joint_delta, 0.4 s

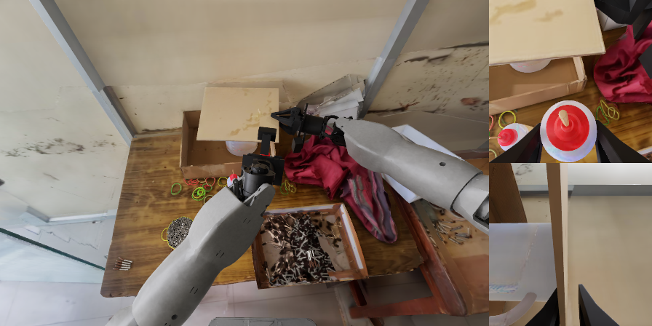R joints -52 -37 76 67 42 38 -26, 699 -21 234, 29 96 0, 0 0 100, 15. L joints 8 17 -36 -117 60 54 -59, 538 15 219, 71 -13 -69, -17 -99 1, 43. Torso joints -217. Base. Head 0 57. Camera 161 60 783, 56 2 -83, 1 -100 -2

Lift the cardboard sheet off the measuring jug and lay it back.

R485500531499488490489485 L500500500500500500500489
